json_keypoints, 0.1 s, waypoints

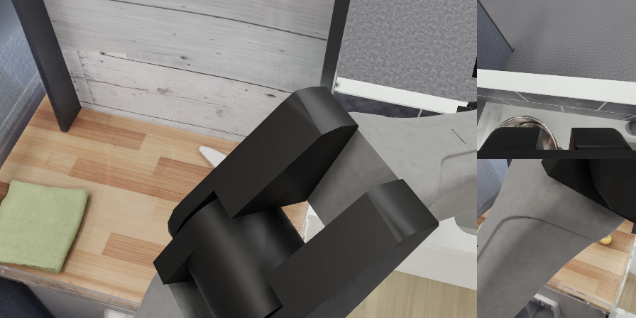R 407 -317 53, 68 17 -71, 14 -98 -11, 3. Camera 13 -163 601, 54 14 -83, 25 -97 0
{"arm": {"points": [324.8, -338.0, 138.5, 405.3, -305.8, 54.7, 408.5, -328.7, 52.2]}}

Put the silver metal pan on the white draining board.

{"arm": {"points": [333.5, -341.8, 136.5, 413.7, -308.2, 53.3, 416.9, -327.8, 50.9]}}
